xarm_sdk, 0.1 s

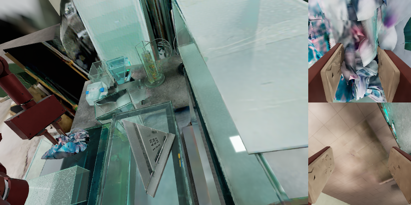R 348 -348 487, 6 -22 -97, 100 0 6, 54. L 282 551 299, -24 -29 -93, 90 29 -32, 29. Base. Head 34 54. Camera 310 36 679, 45 50 -74, 49 -83 -26
right.set_servo_cartesian([348.2, -347.9, 487.4, 176.6, 12.6, 89.1])
right.set_gripper_position(615)
left.set_servo_cartesian([282.4, 550.7, 298.7, -160.8, 10.8, 111.6])
left.set_gripper_position(331)
base.move(0.0, 0.0, 0.0)
head.move(34.3, 54.3)

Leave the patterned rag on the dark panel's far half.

left.set_servo_cartesian([281.8, 550.6, 295.7, -160.8, 10.9, 111.5])
left.set_gripper_position(778)
head.move(34.3, 54.4)
